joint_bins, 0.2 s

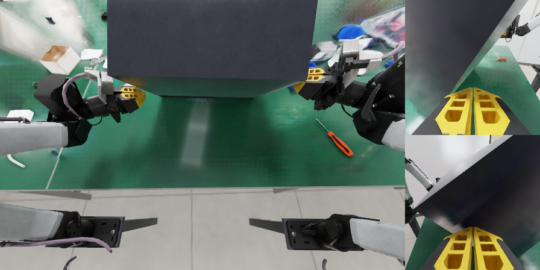R joints -6 84 44 37 -74 -3, 353 -229 270, 38 93 0, 93 -38 0, 0. L joints -2 97 38 54 67 3, 362 185 193, 36 -93 -4, -93 -36 2, 0. Camera 53 -1 563, 44 1 -90, 1 -100 -1

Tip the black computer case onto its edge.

127 126 124 129 128 128 0 128 127 126 131 128 127 0
